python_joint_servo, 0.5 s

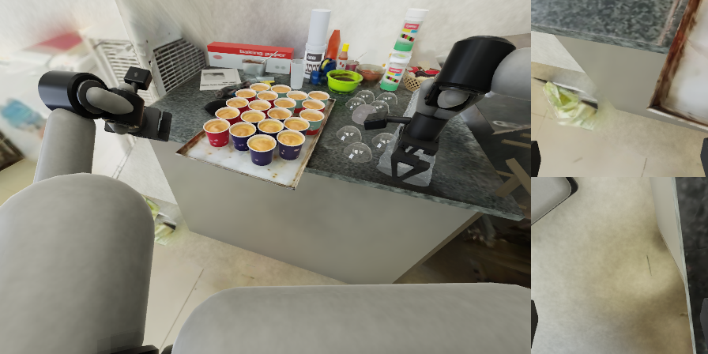R joints -69 72 -60 -124 16 74 -66, 428 -268 120, 1 0 -100, 84 -55 1, 89. L joints -10 37 24 -133 57 89 19, 546 342 151, 73 12 -67, -2 -98 -20, 89. Torso joints 557. Base. Camera 63 58 446, 71 -2 -70, -2 -100 1
right.servo_j([-1.205, 1.249, -1.040, -2.160, 0.281, 1.285, -1.155])
right.gripper.move(0.089)
left.servo_j([-0.172, 0.649, 0.413, -2.317, 0.995, 1.559, 0.338])
left.gripper.move(0.089)
torso.move(0.557)
base.move(0.000, 0.000, 0.000)

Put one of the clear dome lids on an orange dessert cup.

base.move(0.025, -0.003, 0.013)
